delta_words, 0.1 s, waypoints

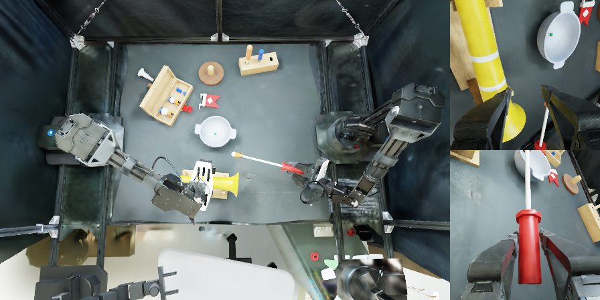R 232 937 139, -76 43 48, 17 -58 79, 21. L -44 896 115, 9 87 49, 11 -50 86, 35. Camera 1058, 1 98 21, 100 -1 0

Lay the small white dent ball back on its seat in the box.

R left 30 up 10 away 33 tipnear 2 cw 1 close 21 L left 1 up 7 away 37 tipaway 7 cw 3 tipright 1 close 1
